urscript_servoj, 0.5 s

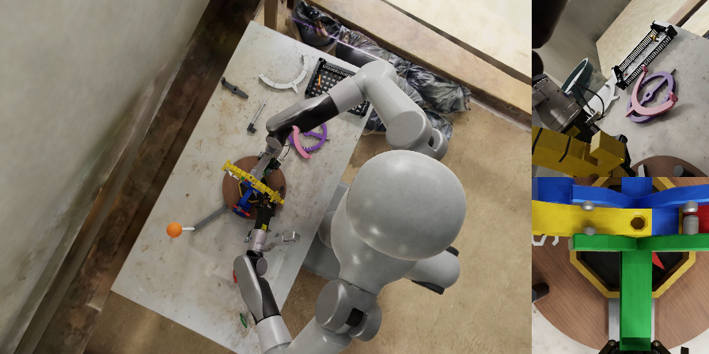R joints 40 39 -70 -96 6 50 46, 349 -77 50, 4 32 -95, 99 -14 0, 0. L joints -15 51 61 -94 19 -33 -9, 291 28 132, 18 -94 -29, -69 9 -72, 20. Camera 256 127 1434, 6 -12 -99, -91 -42 0
servoj([0.6921, 0.6790, -1.2149, -1.6681, 0.1125, 0.8660, 0.7955]) # right
rq_move(255) # right
servoj([-0.2698, 0.8976, 1.0577, -1.6359, 0.3294, -0.5755, -0.1567]) # left
rq_move(181) # left

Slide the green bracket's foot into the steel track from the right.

servoj([0.6941, 0.6726, -1.2170, -1.6626, 0.1099, 0.8741, 0.7955]) # right
servoj([-0.2709, 0.8956, 1.0573, -1.6352, 0.3293, -0.5741, -0.1581]) # left
rq_move(120) # left
